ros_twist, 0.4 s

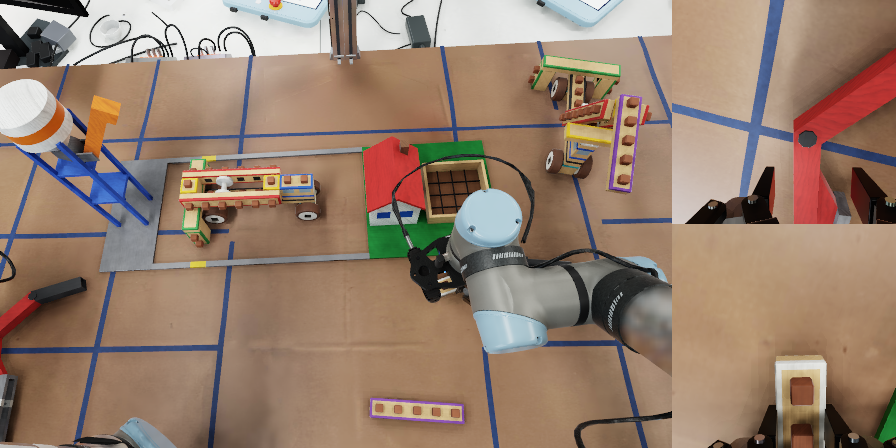R 429 -210 17, 3 -8 -100, 95 32 0, 31. L 328 668 80, -23 3 -97, 21 -97 -8, 54. Camera 192 -19 828, 41 5 -91, 0 -100 -5

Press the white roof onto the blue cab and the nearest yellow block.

right_twist: {linear: {x: 0.000, y: 0.002, z: 0.030}, angular: {x: 0.00, y: -0.01, z: 0.00}}
right_gripper: {position: 0.000}
left_twist: {linear: {x: 0.000, y: 0.000, z: 0.000}, angular: {x: 0.00, y: 0.00, z: 0.00}}
left_gripper: {position: 0.054}
